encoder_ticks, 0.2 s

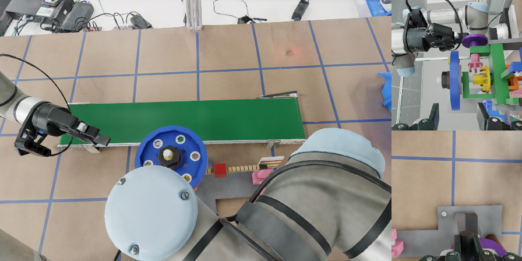R joints 136 -98 107 -99 -91 223, 205 24 284, 0 0 -100, -4 100 0, 17. L joints -65 -115 -98 -154 49 -82, 403 216 289, -40 -91 10, 1 -11 -99, 48. Camera 179 -22 807, 41 3 -91, -2 -100 -5
3596,928,3271,916,1017,4584,17,1304,737,936,299,2602,1118,48

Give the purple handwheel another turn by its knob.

3617,954,3238,923,1017,4604,0,1304,737,936,299,2602,1118,48
